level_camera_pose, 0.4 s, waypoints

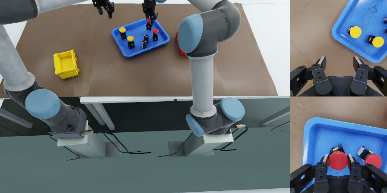R 28 765 931, 0 100 0, 59 0 -81, 37. L -225 659 848, 0 100 -1, 86 -1 -52, 56. Camera 865, 0 90 44, 100 0 0
R507691483500600500559500419037 L444665462500600499586499448056

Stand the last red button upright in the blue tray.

R507697482500600500559500419000
